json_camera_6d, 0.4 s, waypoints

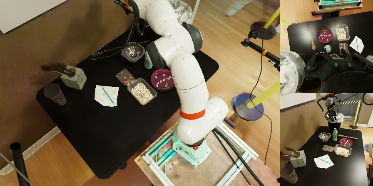R 53 -359 1118, 19 76 63, -86 44 -27, 67. Camera 1152, 0 -46 -89
{"arm": {"position": [0.053, -0.359, 1.118], "rotation": [0.476, 0.489, -0.731, -0.859, 0.436, -0.268], "gripper": 0.067}}

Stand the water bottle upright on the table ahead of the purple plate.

{"arm": {"position": [0.064, -0.351, 1.094], "rotation": [0.449, 0.472, -0.759, -0.865, 0.443, -0.236], "gripper": 0.066}}
